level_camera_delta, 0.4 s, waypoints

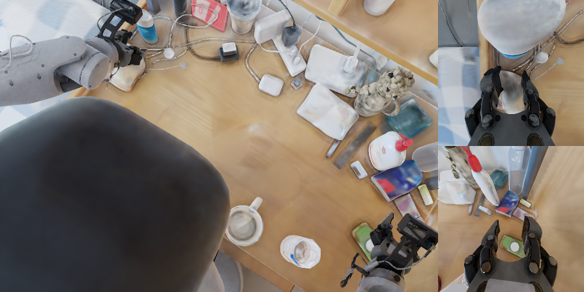R 389 924 -7, 46 52 72, 84 0 -55, 49. L -212 1015 429, 27 83 48, 87 1 -50, 40. Camera 1056, 0 99 17, 100 0 0

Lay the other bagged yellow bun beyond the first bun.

R500500500500500500501 L493502491499500500499
